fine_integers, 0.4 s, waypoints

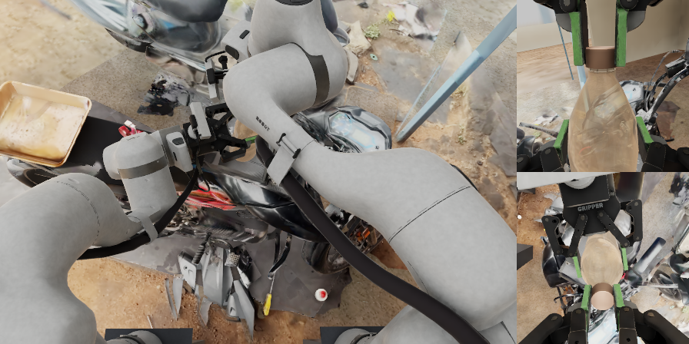R 520 -14 1248, 9 12 -99, 97 20 12, 29. L 530 -9 1163, 34 -94 -5, -94 -33 -11, 72. Camera 72 1 1928, 40 -3 -92, -1 -100 2
52044,-1400,124753,-19657,-24322,-2429,2853,53029,-864,116335,14699,-11542,15017,7248

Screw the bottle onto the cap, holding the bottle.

52276,-1325,123564,-26651,-15421,-2008,5,52826,-862,116159,14778,-11562,14887,3326
